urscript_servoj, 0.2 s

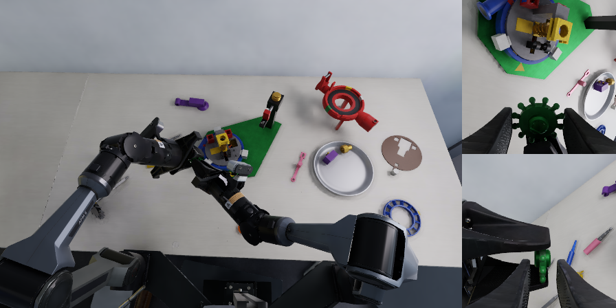R joints 66 106 -49 37 -49 35, 253 121 214, 72 68 -15, 29 -48 -83, 21. L joints -15 76 -52 -32 50 -30, 269 139 218, 30 -48 -82, 43 -70 57, 41. Camera -17 24 871, 42 2 -91, 5 -100 0
servoj([1.1483, 1.8553, -0.8608, 0.6523, -0.8536, 0.6062]) # right
rq_move(200) # right
servoj([-0.2670, 1.3252, -0.9155, -0.5508, 0.8777, -0.5320]) # left
rq_move(151) # left

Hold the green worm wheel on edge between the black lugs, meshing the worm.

rq_move(255) # right
rq_move(180) # left
